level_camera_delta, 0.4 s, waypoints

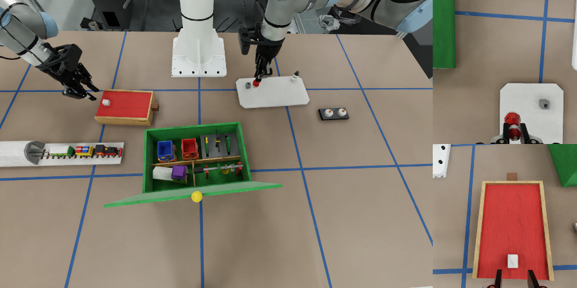R -436 598 473, 34 94 0, -1 0 -100, 37. L 184 539 530, 0 100 0, -11 0 99, 18. Camera 707, 4 91 42, 100 -5 0

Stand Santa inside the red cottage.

R500500500500500500501 L383494382500500500482
